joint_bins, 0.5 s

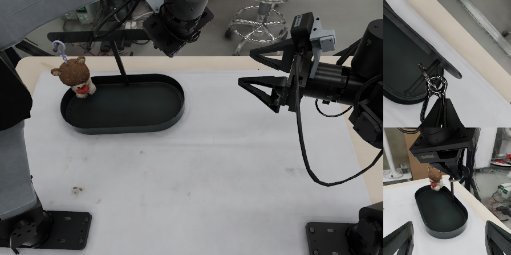R joints 18 64 23 31 -52 -8, 246 -86 204, 32 94 -11, 95 -33 -1, 68. L joints -50 114 114 -83 -28 -96, 318 58 194, 42 22 -88, 71 -69 16, 4. Camera -80 -1 554, 50 3 -86, 4 -100 -1

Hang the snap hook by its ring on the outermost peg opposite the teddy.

128 128 128 128 128 128 179 125 128 120 132 119 125 0
